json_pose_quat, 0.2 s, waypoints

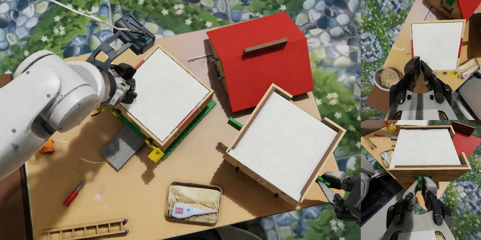R 222 -273 95, 63 66 -41, 72 -69 1, 6. L 458 61 138, 31 -38 -87, -77 -63 0, 0. Camera 164 8 949, 25 -4 -97, -14 -99 0
{"right": {"position": [0.222, -0.273, 0.095], "rotation": [0.212, -0.771, -0.331, -0.501], "gripper": 0.006}, "left": {"position": [0.458, 0.061, 0.138], "rotation": [0.109, 0.874, -0.415, 0.230], "gripper": 0.000}}

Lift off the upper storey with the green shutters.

{"right": {"position": [0.198, -0.299, 0.054], "rotation": [0.224, -0.768, -0.351, -0.486], "gripper": 0.000}, "left": {"position": [0.485, 0.046, 0.148], "rotation": [0.090, 0.881, -0.420, 0.197]}}
